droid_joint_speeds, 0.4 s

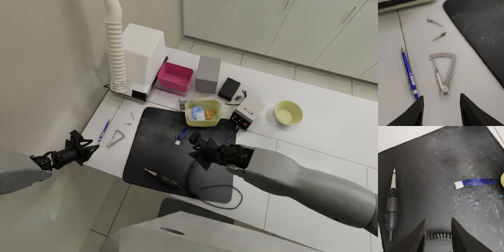R joints -38 -39 88 109 -50 -32 -4, 353 97 161, 16 67 -73, 94 -33 -10, 28. L joints -12 86 -58 -93 67 -30 1, 301 527 100, 71 -30 -64, -40 -92 -1, 40. Torso joints -136. Base. Head 14 66. Camera 145 72 878, 40 9 -91, 23 -97 1

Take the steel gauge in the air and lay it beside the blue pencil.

[0.00, 0.00, 0.00, 0.00, 0.00, 0.00, 0.00, 0.68, -0.04, 0.12, -0.02, -0.11, 0.04, -0.06, -0.02, 0.54, 0.000, 0.000, 0.000, 0.000, 0.00, 0.00]
